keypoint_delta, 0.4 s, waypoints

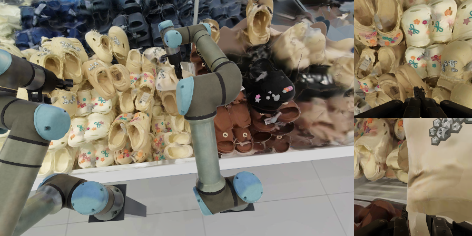R 21 838 742, 26 90 -35, 1 36 93, 28. L -425 547 449, -4 87 48, -100 -1 -5, 0. Camera 1891, -1 87 50, 100 1 0

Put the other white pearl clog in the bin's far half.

R500504499501510526500490475 L500500500495500500504500500
